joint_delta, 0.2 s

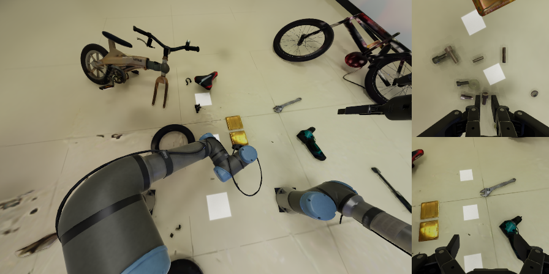R joints -73 -54 -111 -79 82 14, 370 -517 422, 48 -2 -87, 0 -100 2, 88. L joints -146 -116 -105 -51 90 -38, 214 -103 24, 0 0 -100, -31 -95 0, 21. Camera 105 87 807, 37 -3 -93, -1 -100 3

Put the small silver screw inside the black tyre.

L501495496509500500499
